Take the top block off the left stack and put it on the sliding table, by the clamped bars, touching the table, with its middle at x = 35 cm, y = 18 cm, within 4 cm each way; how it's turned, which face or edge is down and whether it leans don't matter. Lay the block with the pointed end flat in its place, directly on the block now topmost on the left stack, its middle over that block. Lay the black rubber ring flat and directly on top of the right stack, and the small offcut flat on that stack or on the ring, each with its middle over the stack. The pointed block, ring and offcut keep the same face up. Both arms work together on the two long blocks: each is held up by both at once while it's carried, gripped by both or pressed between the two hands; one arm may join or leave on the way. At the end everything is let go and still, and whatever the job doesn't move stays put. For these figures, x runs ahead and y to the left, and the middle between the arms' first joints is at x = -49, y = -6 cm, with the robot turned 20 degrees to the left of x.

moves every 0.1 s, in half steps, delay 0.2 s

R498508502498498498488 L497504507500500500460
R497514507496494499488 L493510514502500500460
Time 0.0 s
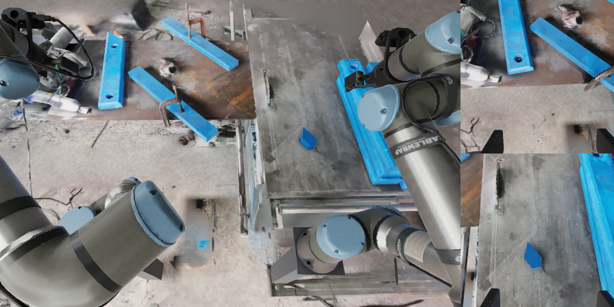C559 R597638389501588547600502495087 L377633395500586550600501500086

R495536515491486498490 L483522534502498500460
R492550520489482496500 L476532550504498499460
R488576531482472494500 L463548576504498501474
R485590536477468491500 L458558589506498501482
R485610546471460490500 L448572611508496500500
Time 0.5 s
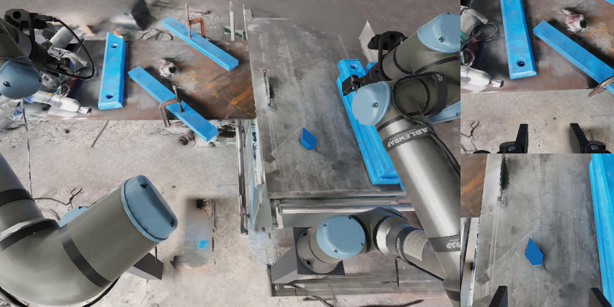C559 R596647393498592539600499509076 L372639405499585553600501501027

R482618549471456490500 L442578621508494498500
R482624551469454490500 L438584630508494500500
R480624551471454490500 L436584630508496500500
R483624547471456488500 L439586632510496500500
R483620547473458489500 L436584630510496500500
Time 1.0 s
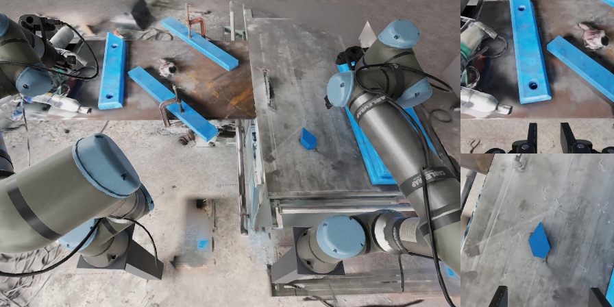C559 R592672403496598518592497539076 L360655430497582558600501504025

R486618538478466493500 L439582632510496500500
R488616531482474494500 L437582632508496500500
R494612518489484496500 L437584632508496500500
R496610511493488497500 L437584632508494500500
R499592504 L439590626508496500500
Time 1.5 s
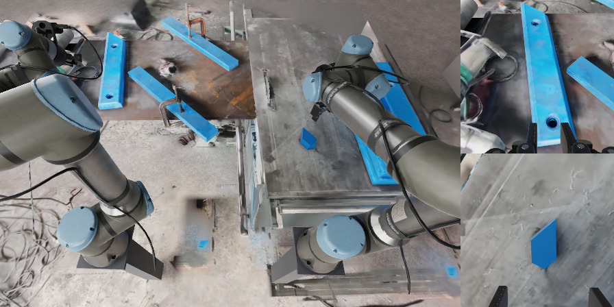C559 R589700411500600501579500561076 L344676463494577564600500508025

R500578502 L444592621506496499500
R500550498 L451590605504498499500
R500536498 L457584595504498499500
R500516500 L459584585
R500508500 L461586582
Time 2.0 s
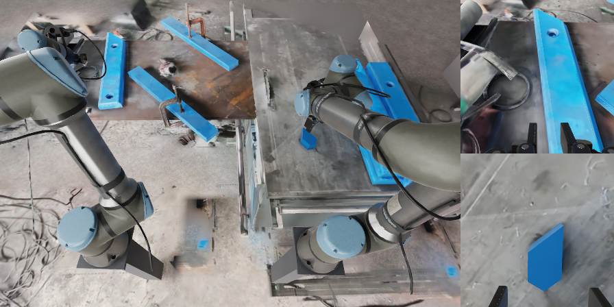C559 R589713412500600500578500563076 L332695487493574567599500511025

L463588576
L467588573
L472580561
L477568554
L485546534
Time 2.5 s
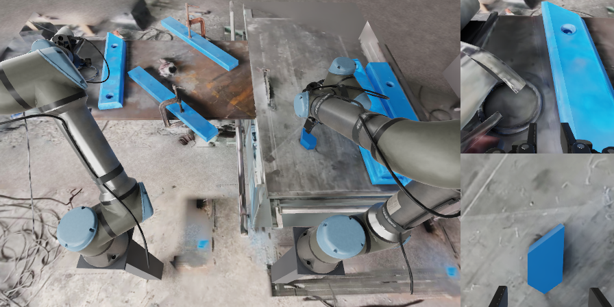C559 R589714412500600500578500563076 L325713502493574567599500511025

L489530525
L496514511
L499506506
hold
hold
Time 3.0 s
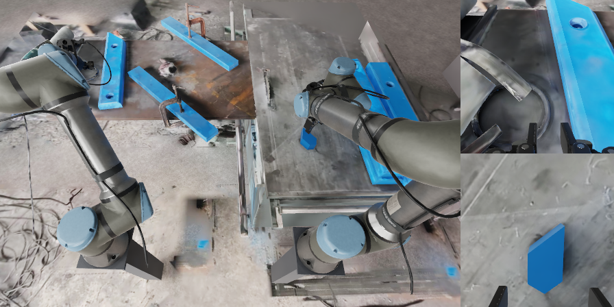C559 R589714412500600500578500563076 L322719507493574567599500511025

hold
R500506500 L501506506
R500512500 L502510510502502500500
R500528500 L501522522502504500500
R500542498 L502532530502506500500
R502556498 L501544541500508502500
R502564498 L503552544500508500500
R502566500 L501548543500508500500
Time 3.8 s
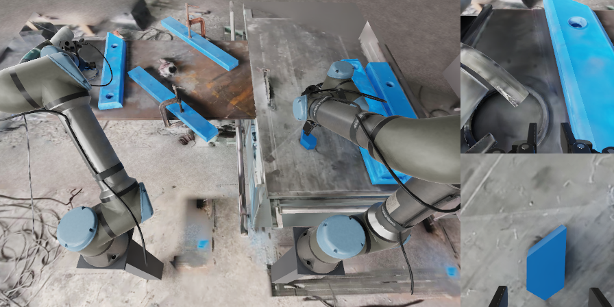C559 R589722412500600500578500563076 L323725513495573568600500507025

R500564498 L499546535
R500556500 L498540527
R500552498 L497540523
R500538500 L497532515
R502526498 L498526509
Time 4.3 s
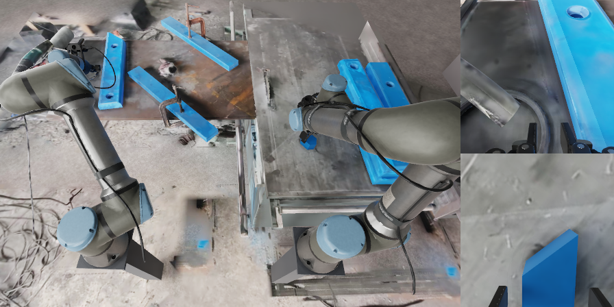C559 R589733412500600500578500563076 L322734519497573568600500504025

R500510500 L499518504
R500506498 L499516504
R500502500500500500460 L500510502
R500504500500500500460 L500504500
R500504500500500500460 L502504500500500500474
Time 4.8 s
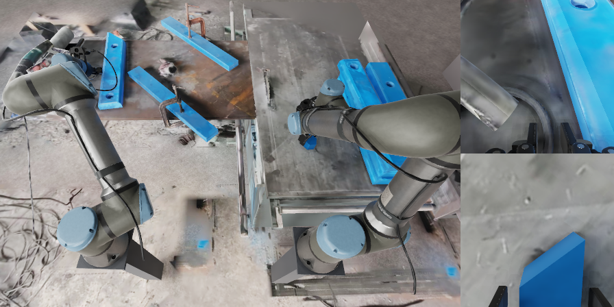C559 R589736411500600500578500563066 L322738521497573568600500504025

R500502500500500500460 L502506500500500500474
R502502498498500498460 L502506500498500500477
R502502498498500498460 L502506500498500500488
R502502498498500498460 L502502498498500500488
L502496498500500500488
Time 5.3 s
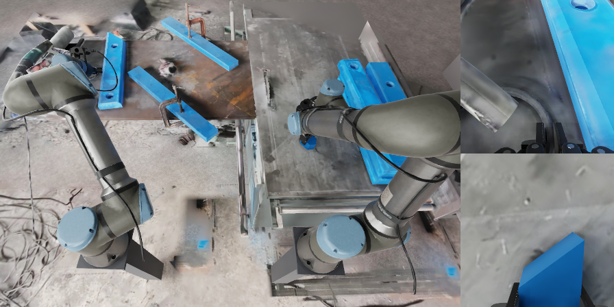C559 R589736412500600500578500563051 L322738521497573568600500504012

L501488496
L501478496
L501474496
L499480496
L500488498
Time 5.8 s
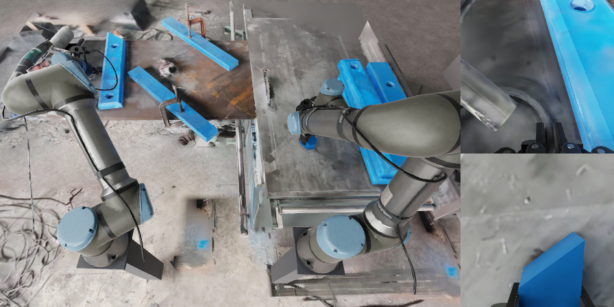C559 R589736412500600500578500563051 L322736520497573568600500504012

L498494498
L498496500
L498496500
L498496500
L498496500
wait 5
R502494500 L505496493
R506486501 L507490486
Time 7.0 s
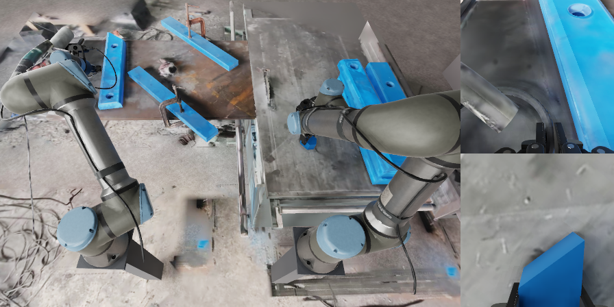C559 R589736412500600500578500563051 L322734520497573568600500504012

R513462505 L518482470
R521442510 L524474460
R530414514 L542468458
R536398515 L549466463
R550380522 L569466471
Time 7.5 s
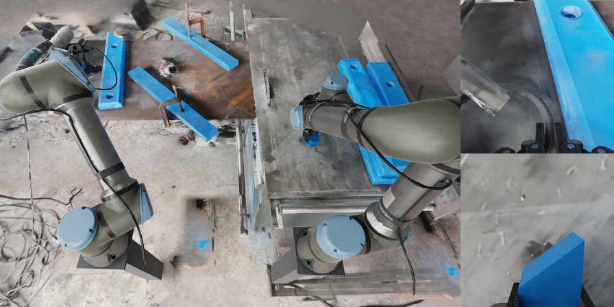C559 R593725413500600499578500563051 L328729513497573568600500504013

R558376524502502500490 L583462476
R577384532 L589456475
R585392535502504500490 L584450472500500500488
R605412543500506500490 L574436455500500498488
R616426544500506500490 L568426446500500500488
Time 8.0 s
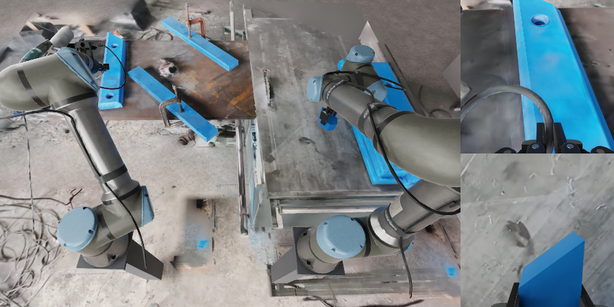C559 R607702418500600500578500562051 L343720508497573568600500504011

R634452553500508500490 L565414431500502500490
R643466557500508500490 L564410429
R650482560500510500490 L573412431498510498490
R652488559500510500490 L583418441498516500490
R652492559500510500490 L605430455500528500490
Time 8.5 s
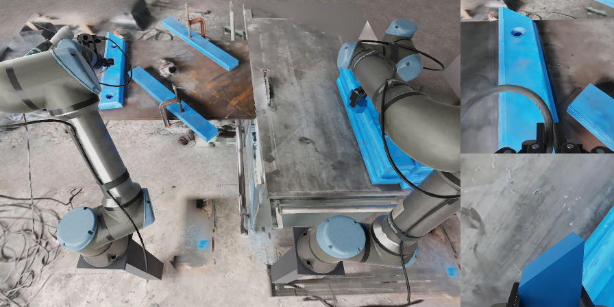C559 R639690431500600500583500556051 L359699492499573568600500501011

R654492561500510500490 L619436462500534500490
R652492559500510500490 L638440468500542498490
R650492558500510500490 L649438468500546500490
R632494551500508500490 L657438468500550500490
R616494546500506500490 L658440466500550500490
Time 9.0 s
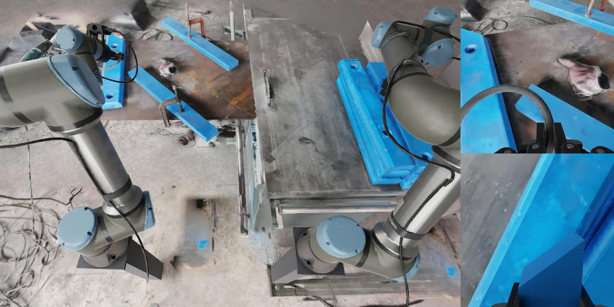C559 R673688445500600500587500550051 L388684484519573566596500472011

R589500534500506500490 L658444464500550500490
R573504527 L659448461500548500490
R549520516 L661458457500548500490
R536532513500502500490 L662464453500548500490
R515554505 L660476447500548500490
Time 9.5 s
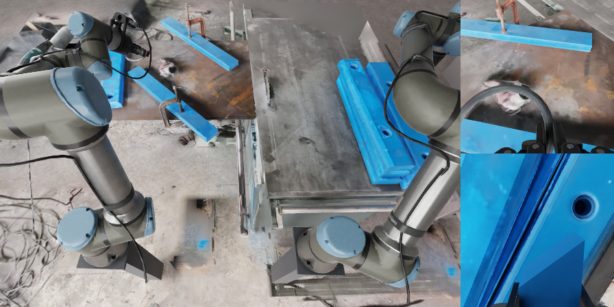C559 R690689451500600500588500547051 L423672475542573553579500438011

R509562504 L662482444500548500490
R502564500 L661494441500546500490
R502558500 L660498437500546500490
R500544500 L657508433500544500490
R500534500 L657512431500544500490
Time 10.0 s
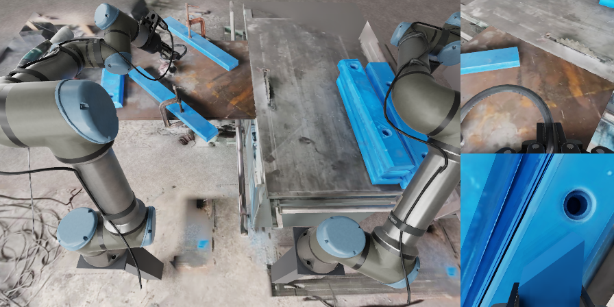C559 R692700452500600500589500546051 L455669464557573537554500416011

R500518500 L655518432500542500490
R500510500 L657518431498544500490
R500502500498500500519 L657518431498544500490
R500502500498500500519 L657518431498544500490
R500502500500500500519 L655518432500542500490
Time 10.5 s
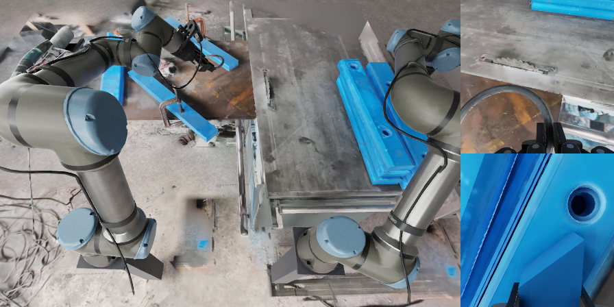C559 R692704452500600500589500546055 L493672447567573513520500402011

R500502500500500500512 L655520430500542500490
L655520430500544500490
L653518430500544500490
L640516437500540500490
L627516442498534500490
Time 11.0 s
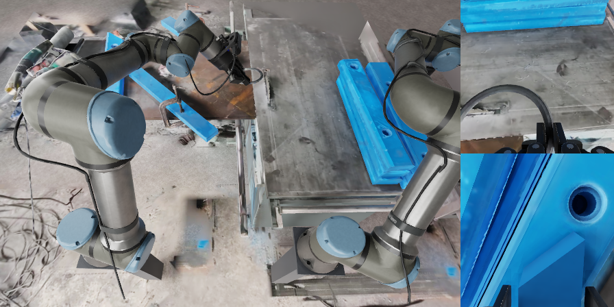C559 R692704452500600500589500546070 L527674432568573491486500401011

L600516454498528500490
L584514461498524500490
L554512474500516500490
L537508484500510500490
L517508492
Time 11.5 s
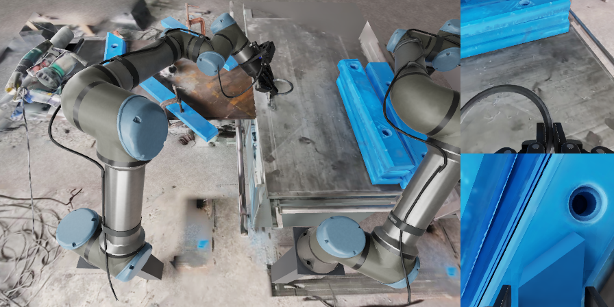C559 R692705452500600500589501546070 L546676424565573479468500405011

L509506496
L503506497
L502506498
L502506498
L502504498
L502504498
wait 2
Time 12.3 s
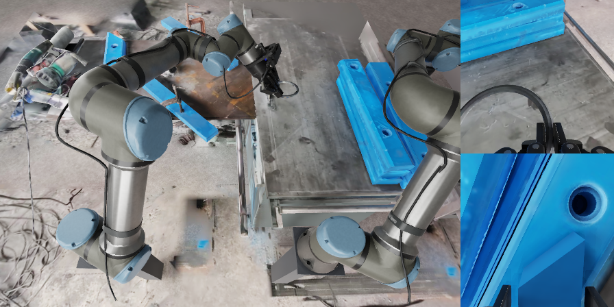C559 R692705452500600500589501546070 L548677422565573477467500406011

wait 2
R500492500
R500482500
R500456500
R500436500
R490412500502500502500
R481404498505498503500
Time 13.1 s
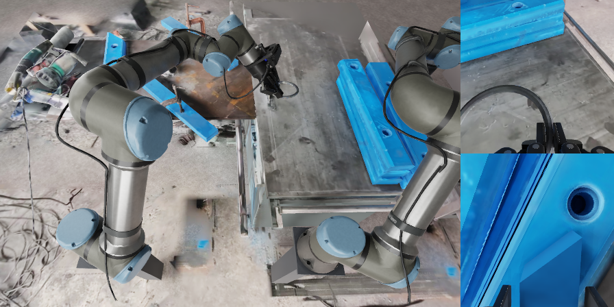C559 R692699452499600499589501546070 L548677422565573477467500406011

R458408497508494507464
R446416495508492510464
R414434492512490516466
R397444490514488519483
R364448487520482526500
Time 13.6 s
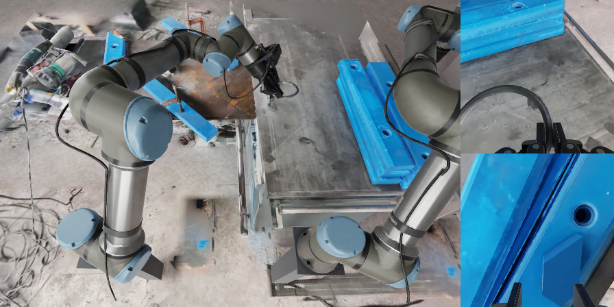C559 R682681451493600504587504550036 L548677422565573477467500406011

R350446488523480530500
R333446485526478533500
R331446485525480531500
R326446482526478533500
R326444482524478534500
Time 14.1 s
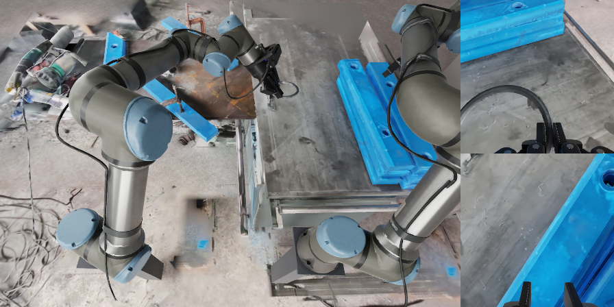C559 R645669448466592519575514565034 L548677422565573477467500406011

R328444482524478534500
R329444484524478534500
R333444483525480531500
R335446483525478531500
R350458486522482528500
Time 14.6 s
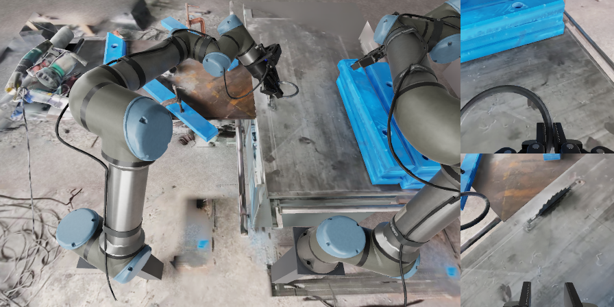C559 R607657445440576527558518579034 L548677422565573477467500406011

R363472491518484525500
R381496499512488518500
R390512503509490514500
R403538513508494509500
R409554516506496507500
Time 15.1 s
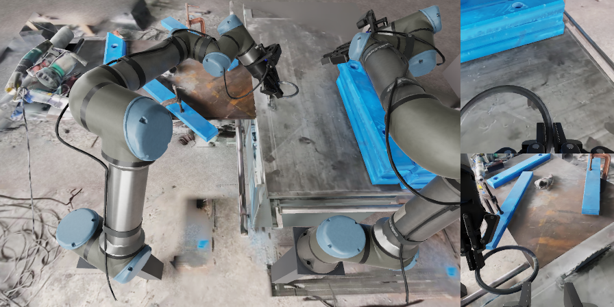C559 R578654444426562528547516587034 L548677422565573477467500406011

R427562520
R440558517
R462542512
R475530507
R490512502
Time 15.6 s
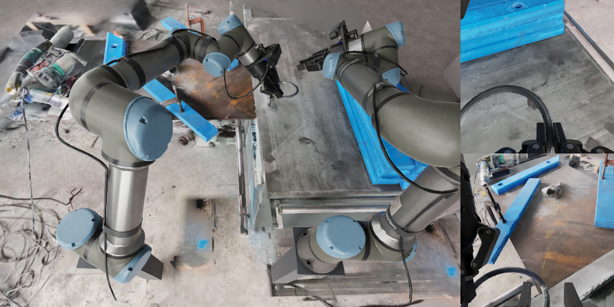C559 R564665448425559528545515588034 L548677422565573477467500406011

R496506501
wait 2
R498508498
R496516499
R488534503
R484548503
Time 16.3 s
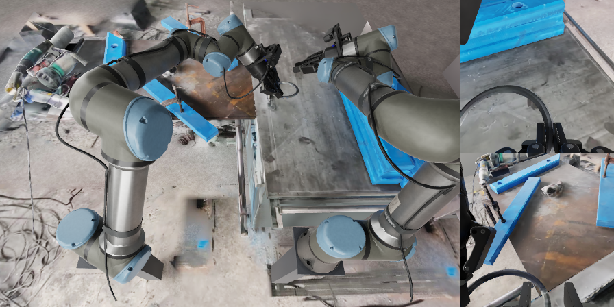C559 R562667448425559528545516588034 L548677422565573477467500406011

R480558504
R482558502
R486544503
R490530502
R496512501
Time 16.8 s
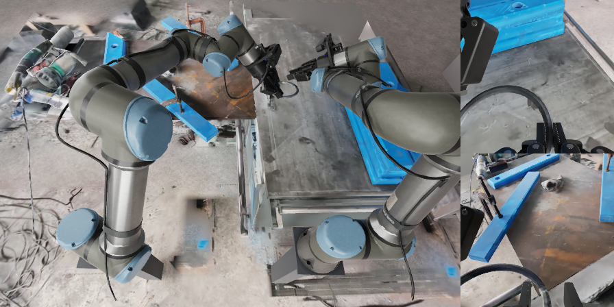C559 R559679449425559528545516588034 L548677422565573477467500406011

R498506498
R500502498500500500466
R500502498500500500466
R500502500500500500468
R500500500500500500485
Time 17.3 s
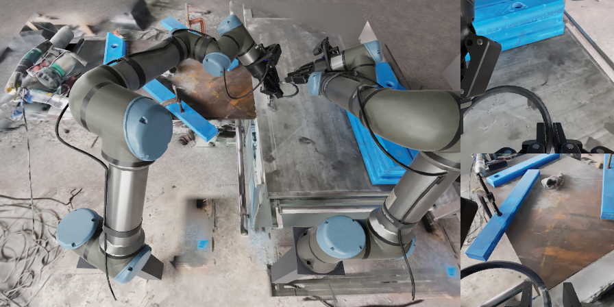C559 R558680449425559528545516588008 L548677422565573477467500406011

hold
hold
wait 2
R500500500500500500534
R500498500500500500534
R500498500500500500532
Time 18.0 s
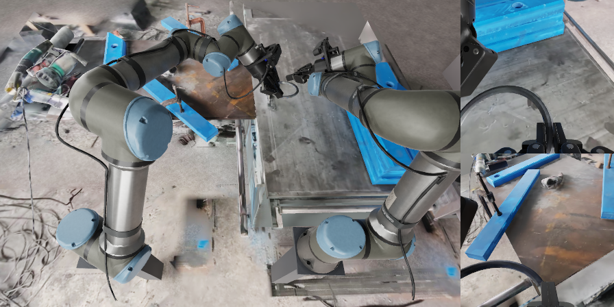C559 R558680449425559528545516588009 L548677422565573477467500406011

R500498500500500500518
R500498500498502498505
R500500500496504499500
R502506498489508496500
R503510497484512493500
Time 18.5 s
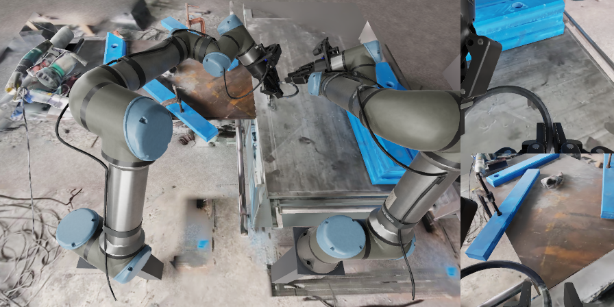C559 R558680449425560528546517587034 L548677422565573477467500406011

R503516495476516491500
R503516495473518489500
R503518495473516489500
R503514495477514491500
R502510498484510493500
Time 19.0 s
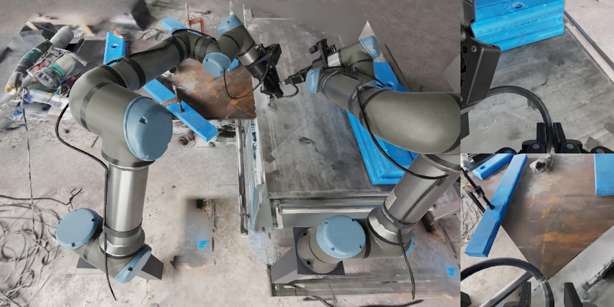C559 R559684448434571524558528576034 L548677422565573477467500406011

R502504498491508496500
hold
hold
R500502500500500500466
R500504500500500500466
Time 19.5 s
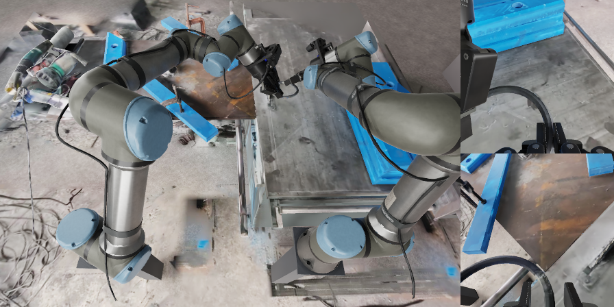C559 R559684448436574523562531572033 L548677422565573477467500406011

R500504500500500500469
R500504498500500500485
R500502498498500500488
R500502498498500500488
R500502500498500500488
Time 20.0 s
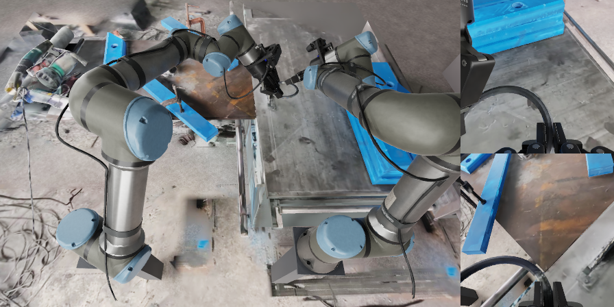C559 R559685448436574523562531572013 L548677422564573477467500406011

hold
hold
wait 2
L500498502500500500517
L500498502500500500517
L500498502500500500517
